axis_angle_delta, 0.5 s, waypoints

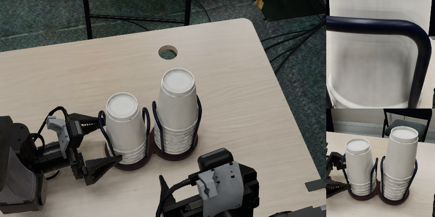R 156 -13 255, 95 16 -28, 17 -99 1, 94. L 344 108 68, 15 -99 -2, -99 -16 2, 94. Camera -94 82 819, 55 -11 -83, -19 -98 0

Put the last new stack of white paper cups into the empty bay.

right position: 0.0 0.0 0.0; rotation: 0.74 0.32 0.59 0.1; gripper: 9.4
left position: 0.1 5.9 8.9; rotation: 0.12 0.03 0.99 23.5; gripper: 9.4
